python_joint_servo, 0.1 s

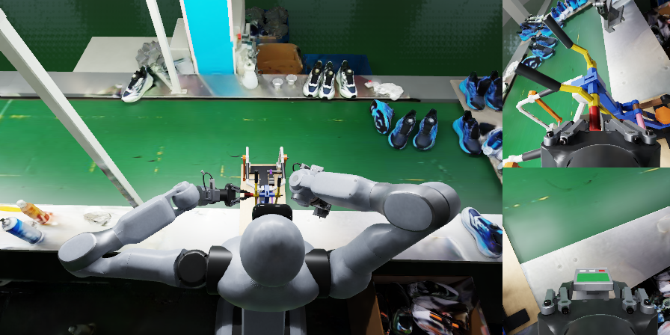R joints 108 71 -119 134 -146 -4 59, 294 -220 291, 16 -38 -91, -40 -87 29, 58. L joints 142 3 -103 -135 -38 11 30, 353 69 268, 32 -75 -58, -88 -1 -47, 16. Camera -192 33 1330, 54 2 -84, 3 -100 -1
right.servo_j([1.877, 1.236, -2.069, 2.341, -2.543, -0.069, 1.030])
right.gripper.move(0.058)
left.servo_j([2.481, 0.047, -1.803, -2.358, -0.667, 0.197, 0.530])
left.gripper.move(0.016)

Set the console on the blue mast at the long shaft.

right.servo_j([1.902, 1.214, -1.976, 2.358, -2.525, -0.072, 1.030])
right.gripper.move(0.017)
left.gripper.move(0.000)
